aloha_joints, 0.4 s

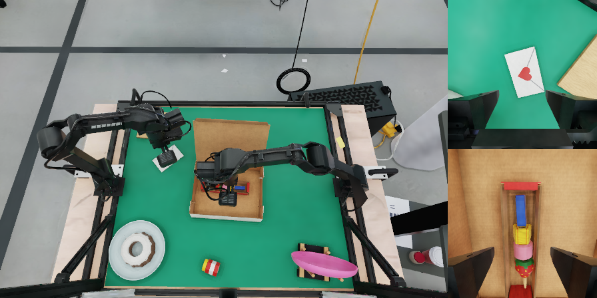R joints 1 137 120 -73 0 5, -11 -2 59, 0 0 -100, -100 6 0, 67. L joints 28 85 58 -63 0 1, 111 248 99, 0 1 -100, 90 44 0, 71. Camera -284 9 1012, 40 1 -91, 1 -100 -1
[0.487, 1.484, 1.018, -1.102, -0.002, 0.026, 0.89, 0.024, 2.391, 2.088, -1.274, -0.002, 0.083, 0.84]

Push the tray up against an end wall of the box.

[0.504, 1.500, 0.957, -1.021, -0.002, -0.083, 0.97, 0.024, 2.391, 2.087, -1.273, -0.002, 0.083, 0.85]
